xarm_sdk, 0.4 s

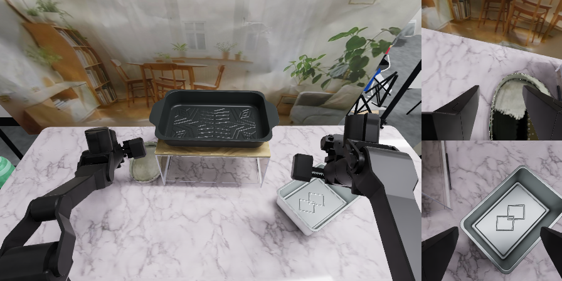R 347 -298 225, 51 -10 -85, -21 -98 -1, 82. L 524 303 132, 84 14 -52, 22 -97 11, 44. Camera 12 -13 721, 68 1 -73, 1 -100 -1
right.set_servo_cartesian([347.2, -298.2, 225.1, -179.0, -31.5, -12.5])
right.set_gripper_position(806)
left.set_servo_cartesian([523.7, 303.0, 132.0, 168.2, -57.8, 23.0])
left.set_gripper_position(430)

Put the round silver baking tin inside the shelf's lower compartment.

right.set_servo_cartesian([320.6, -301.6, 209.1, -180.1, -29.5, -12.6])
right.set_gripper_position(840)
left.set_servo_cartesian([520.6, 302.8, 66.5, 167.8, -58.1, 23.7])
left.set_gripper_position(447)
